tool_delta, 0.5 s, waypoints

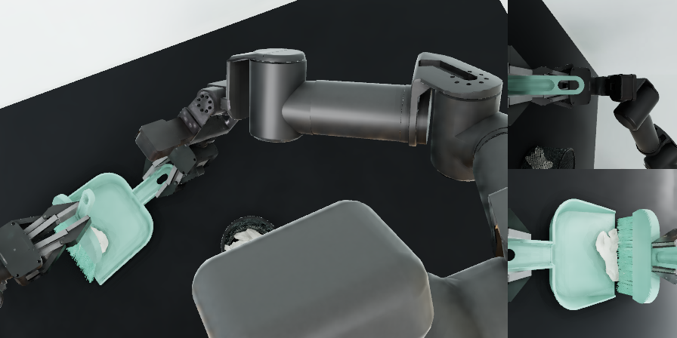R -158 1091 290, -55 73 -41, -60 -1 80, 30. L -266 1004 211, 78 18 60, 61 1 -80, 19. Camera 1128, 0 96 27, 100 0 0

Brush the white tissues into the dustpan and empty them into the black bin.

R497501499500503500470 L515502521499500500481
